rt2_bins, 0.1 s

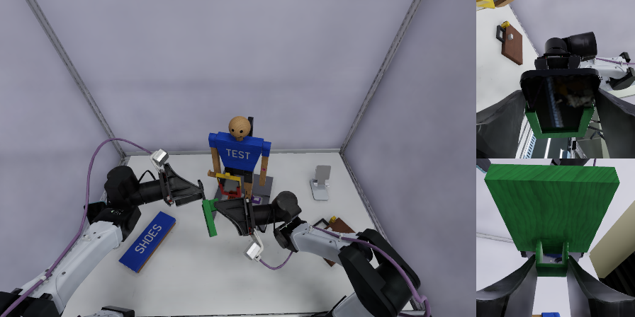R 255 34 290, -19 98 10, -40 -17 90, 30. L 292 93 318, 33 -94 -2, -40 -16 91, 70. Camera -79 -18 836, 69 -1 -72, -2 -100 0

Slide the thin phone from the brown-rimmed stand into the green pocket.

0 128 128 128 128 128 128 255 129 128 128 128 128 128 68
